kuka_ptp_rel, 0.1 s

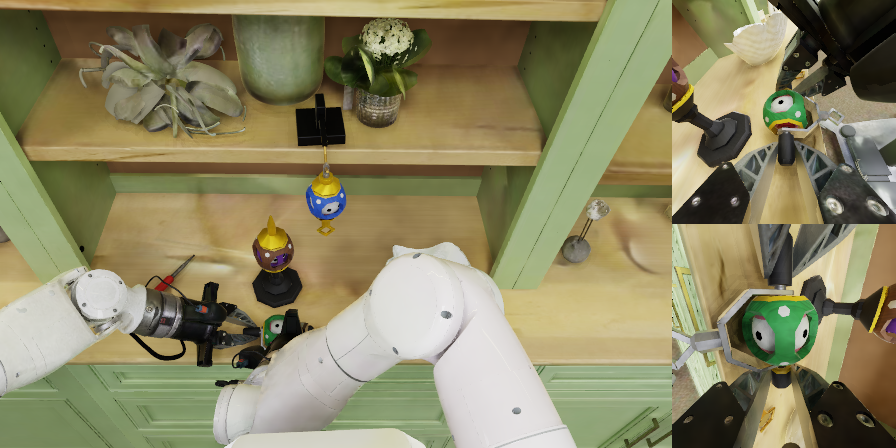R joints 7 -103 -48 -93 122 44 -66, 480 23 29, 76 -18 -62, 63 0 78, 21. L joints 14 -36 19 -72 -43 -20 -44, 482 130 30, 16 -76 -63, -97 1 -26, 18. Camera 2 2 909, 65 -4 -76, -3 -100 2

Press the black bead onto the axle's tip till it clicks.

R: PTP_REL {A1 -0.22, A2 -0.34, A3 0.05, A4 0.52, A5 0.05, A6 0.16, A7 0.04}
R: GRIP(10.2)
L: GRIP(3.2)
